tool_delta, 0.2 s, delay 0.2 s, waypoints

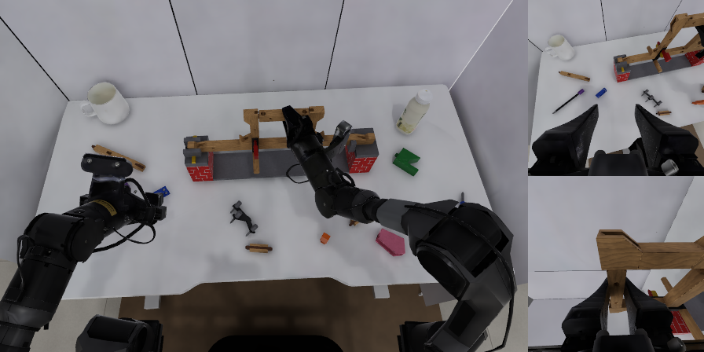R 44 603 446, -40 0 92, 0 100 0, 20. L -240 585 248, 11 80 59, 99 -1 -17, 59. Camera 834, -2 90 44, 100 2 0

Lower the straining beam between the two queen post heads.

R499508500499499500480 L500500500500501499501
